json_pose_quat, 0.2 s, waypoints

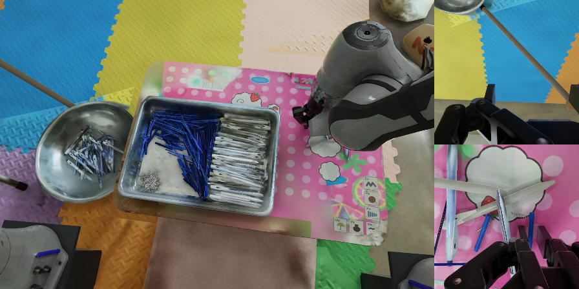R 397 -210 281, 1 -1 -100, -13 99 -1, 20. L 346 819 671, 49 -3 -87, 0 100 -3, 89. Camera 51 -8 984, 36 7 -93, 8 -100 -5
{"right": {"position": [0.397, -0.210, 0.281], "rotation": [0.002, -0.064, 0.998, -0.003], "gripper": 0.020}, "left": {"position": [0.346, 0.819, 0.671], "rotation": [0.251, -0.002, 0.968, -0.016], "gripper": 0.089}}

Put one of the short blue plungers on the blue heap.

{"right": {"gripper": 0.018}}
